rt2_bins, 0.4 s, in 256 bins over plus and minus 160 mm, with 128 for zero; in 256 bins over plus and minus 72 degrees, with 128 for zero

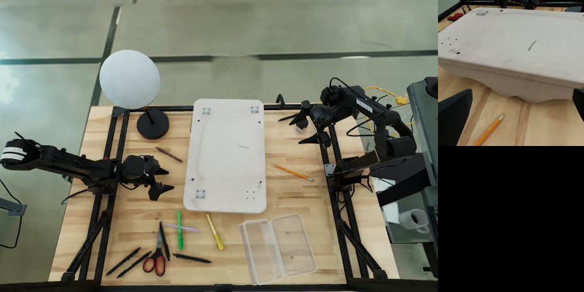R 150 -279 174, -26 87 -41, 96 26 -7, 80. L 21 214 32, 10 -78 -62, 86 38 -35, 80. Camera -315 0 1023, 44 1 -90, -1 -100 -1

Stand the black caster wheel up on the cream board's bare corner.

0 159 108 114 118 112 140 0 128 128 128 128 128 128 0
